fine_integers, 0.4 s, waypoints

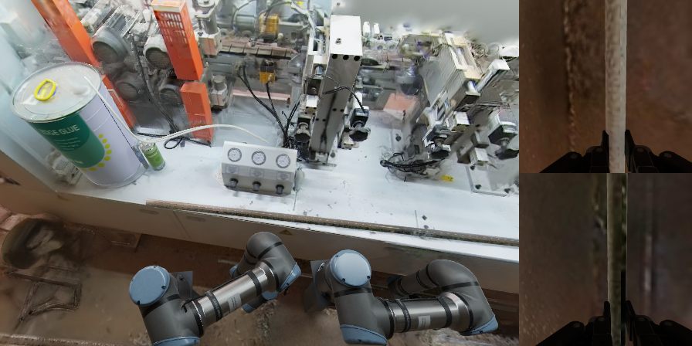R 7 -816 50, 50 -13 -86, -83 21 -51, 19. L 182 -108 50, 50 -12 -86, -83 21 -51, 19. Camera -181 -18 1687, 53 -3 -85, -8 -100 -1
666,-81604,5044,-16915,21694,-6004,1856,18225,-10842,4965,-16877,21695,-5917,1877

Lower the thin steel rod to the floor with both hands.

746,-81806,4156,-16930,21681,-6030,0,18319,-10866,4069,-16897,21696,-5917,0
